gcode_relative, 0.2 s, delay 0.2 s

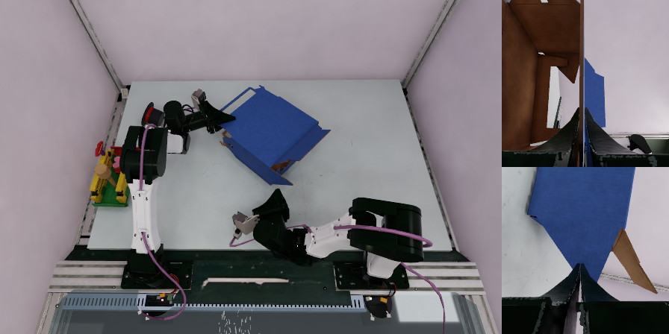R 224 -40 95, 94 24 -25, 24 7 97, 0. L 490 101 122, 37 -93 2, 1 2 100, 3. Camera -163 11 941, 49 3 -87, 0 -100 -3

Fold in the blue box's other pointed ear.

T1 G91 G1 X12.3 Y-8.2 Z1.0 A0.1 B-0.1 C-0.3 S0.0
T2 G91 G1 X0.4 Y0.0 Z0.0 A0.3 B0.0 C0.0 S0.0
